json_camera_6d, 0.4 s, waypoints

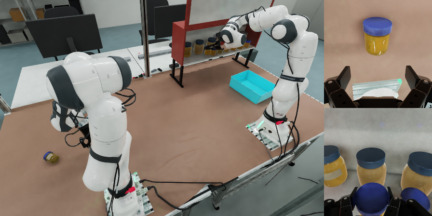R 400 -530 1480, -48 -17 86, 84 -36 40, 56. L -359 220 992, 34 80 49, 83 -50 24, 88. Camera 950, 1 -73 -69
{"right": {"position": [0.400, -0.530, 1.480], "rotation": [-0.241, -0.918, -0.316, 0.842, -0.360, 0.402], "gripper": 0.056}, "left": {"position": [-0.359, 0.220, 0.992], "rotation": [-0.441, -0.320, 0.838, 0.829, -0.503, 0.244], "gripper": 0.088}}

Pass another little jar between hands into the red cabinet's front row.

{"right": {"position": [0.393, -0.540, 1.493], "rotation": [-0.244, -0.915, -0.321, 0.845, -0.363, 0.392], "gripper": 0.016}, "left": {"position": [-0.357, 0.231, 1.001], "rotation": [-0.410, -0.308, 0.858, 0.840, -0.494, 0.224], "gripper": 0.088}}
